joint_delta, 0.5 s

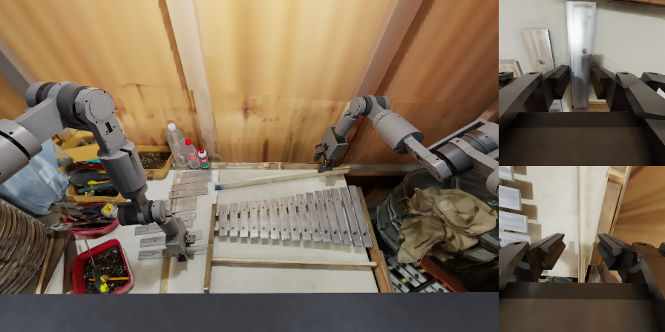R joints 153 -75 -114 -18 42 73 -91, 725 -306 101, 8 10 -99, 98 15 9, 49. L joints 4 91 76 -96 -24 15 -90, 386 237 15, 1 0 -100, -99 -10 -1, 33. Torso joints 39. Base. Camera 107 1 931, 59 0 -81, 0 -100 0

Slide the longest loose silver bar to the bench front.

L500482493469520529499467 B500500500
